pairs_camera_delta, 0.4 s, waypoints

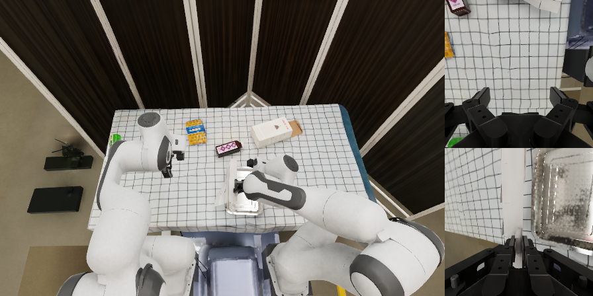R 68 186 1125, -51 41 76, 86 29 42, 10. L -212 73 1059, 3 49 87, 4 87 -49, 85. Camera 1253, -2 -49 -87

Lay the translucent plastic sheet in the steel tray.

R: position x=+72 y=+41 z=+77 rotation rx=+0.6 ry=+1.5 rz=-1.5 grip=-10 | L: position x=+86 y=-35 z=+96 rotation rx=-0.6 ry=-2.4 rz=-5.0
